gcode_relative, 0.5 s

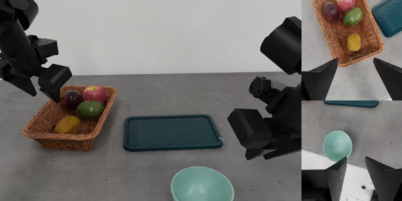R 162 -183 146, 26 29 -92, 25 -94 -22, 37. L 381 250 162, 28 -16 -95, -50 -86 0, 73. Camera -210 29 458, 88 -5 -47, -5 -100 0

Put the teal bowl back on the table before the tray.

M2
